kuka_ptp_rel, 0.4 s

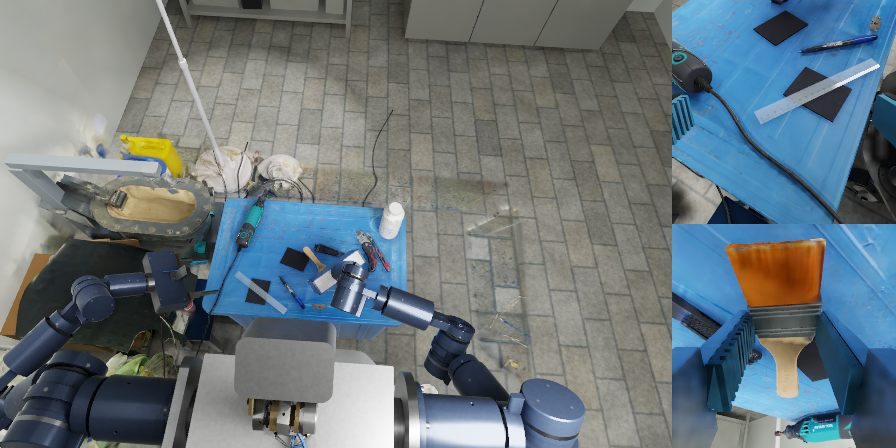R joints 137 -104 16 70 26 -76 34, 430 -14 61, 33 27 -90, -65 76 -1, 32. L joints -70 -43 101 -132 -65 49 35, 362 320 140, 37 -70 -61, -89 -47 0, 92. Camera -20 -47 1256, 46 1 -89, 6 -100 2

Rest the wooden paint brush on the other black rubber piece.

R: PTP_REL {A1 6.54, A2 -14.38, A3 -2.87, A4 -28.88, A5 8.79, A6 13.54, A7 -9.32}
R: GRIP(12.3)
L: GRIP(92.0)
